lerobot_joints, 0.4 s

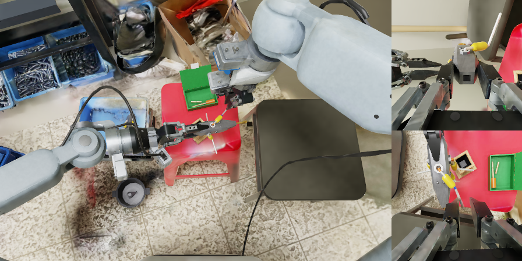R joints 83 68 -111 91 72 -19 -69, 443 -70 605, -6 21 -98, 97 22 -1, 16. L joints 139 19 -88 -122 16 -24 -8, 391 -9 567, 22 -95 -21, -5 21 -98, 29. Camera 154 3 1285, 31 1 -95, 0 -100 -1
{"right_j1.pos": 83.0, "right_j2.pos": 67.8, "right_j3.pos": -111.5, "right_j4.pos": 91.2, "right_j5.pos": 71.7, "right_j6.pos": -19.1, "right_j7.pos": -68.8, "right_grip.pos": 16, "left_j1.pos": 139.3, "left_j2.pos": 19.4, "left_j3.pos": -88.2, "left_j4.pos": -121.8, "left_j5.pos": 16.1, "left_j6.pos": -23.5, "left_j7.pos": -7.9, "left_grip.pos": 29}

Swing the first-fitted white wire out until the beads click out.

{"right_j1.pos": 81.9, "right_j2.pos": 69.6, "right_j3.pos": -110.6, "right_j4.pos": 88.9, "right_j5.pos": 72.4, "right_j6.pos": -19.1, "right_j7.pos": -69.2, "right_grip.pos": 16, "left_j1.pos": 139.3, "left_j2.pos": 19.4, "left_j3.pos": -88.2, "left_j4.pos": -121.8, "left_j5.pos": 16.2, "left_j6.pos": -23.5, "left_j7.pos": -8.0, "left_grip.pos": 0}
